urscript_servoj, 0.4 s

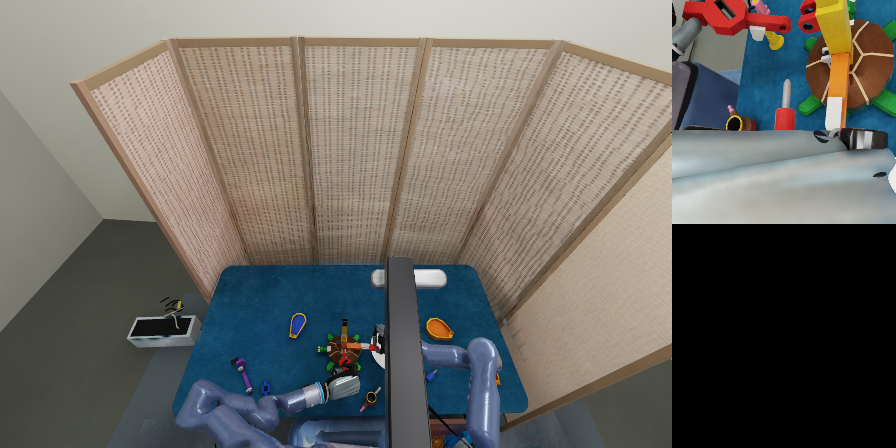R joints 75 -74 30 -98 51 57 -82, 401 -61 143, -46 48 -75, 88 15 -44, 15, tips -32 87 128, -30 126 130, -28 83 92, -42 84 79, -72 97 93. L joints -34 -83 -10 -112 -68 -38 -88, 295 58 183, 73 2 -69, 0 -100 -2, 13, tips 15 86 121, 13 122 123, 15 85 84, 29 85 71, 58 99 87. Camera -56 73 1302, 70 4 -72, 5 -100 0
servoj([1.3093, -1.3002, 0.5272, -1.7163, 0.8987, 0.9957, -1.4236]) # right
rq_move(212) # right
set_thumb([-0.032, 0.087, 0.128]) # right
set_index([-0.030, 0.126, 0.130]) # right
set_middle([-0.028, 0.083, 0.092]) # right
set_ring([-0.042, 0.084, 0.079]) # right
set_little([-0.072, 0.097, 0.093]) # right
servoj([-0.5987, -1.4469, -0.1806, -1.9633, -1.1885, -0.6620, -1.5339]) # left
rq_move(220) # left
set_thumb([0.015, 0.086, 0.121]) # left
set_index([0.013, 0.122, 0.123]) # left
set_middle([0.015, 0.085, 0.084]) # left
set_ring([0.029, 0.085, 0.071]) # left
set_little([0.058, 0.099, 0.087]) # left

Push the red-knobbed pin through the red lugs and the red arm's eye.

servoj([1.3766, -1.3574, 0.5337, -1.6037, 0.9880, 0.9972, -1.4701]) # right
rq_move(255) # right
set_index([-0.030, 0.126, 0.129]) # right
rq_move(255) # left
set_thumb([0.016, 0.085, 0.121]) # left
